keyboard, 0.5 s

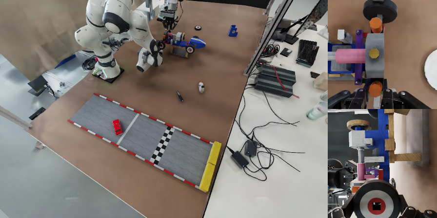R -33 761 1188, 47 0 89, 0 100 0, 76. L 30 727 1328, -11 97 -23, -92 -1 40, 23. Camera 869, -1 83 56, 100 2 0

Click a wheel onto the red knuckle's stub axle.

R> x40 L> d1 x23
